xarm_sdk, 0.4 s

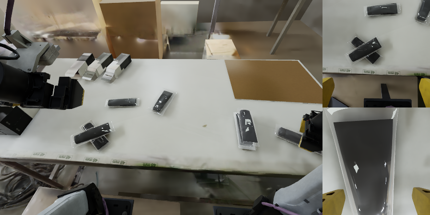R 269 -473 34, -3 3 -100, -87 49 4, 71. L 191 273 314, 49 2 -87, 0 -100 -2, 94. Camera -22 3 551, 63 8 -77, 7 -100 -5
right.set_servo_cartesian([269.0, -472.6, 33.9, 177.7, 0.5, -119.4])
right.set_gripper_position(643)
left.set_servo_cartesian([191.1, 272.8, 314.4, -178.7, -29.6, -0.4])
left.set_gripper_position(850)

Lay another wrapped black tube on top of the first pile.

right.set_servo_cartesian([275.3, -479.1, 18.7, 179.9, 0.4, -118.8])
right.set_gripper_position(649)
left.set_servo_cartesian([191.0, 272.8, 314.4, -178.7, -29.6, -0.4])
